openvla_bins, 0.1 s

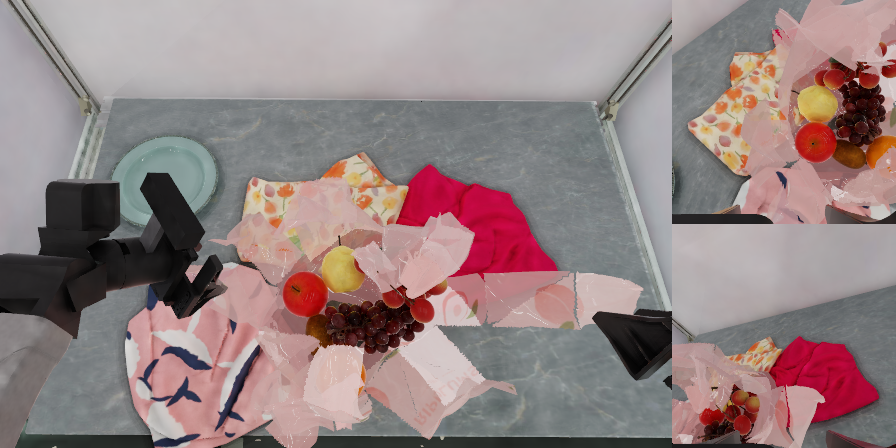R 327 110 508, -33 -62 72, 89 5 45, 74. L -183 64 633, 60 -7 79, 57 73 -37, 74. Camera 801, 0 -43 -90

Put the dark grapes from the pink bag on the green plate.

127 126 131 127 128 128 255 128 128 128 128 128 128 254
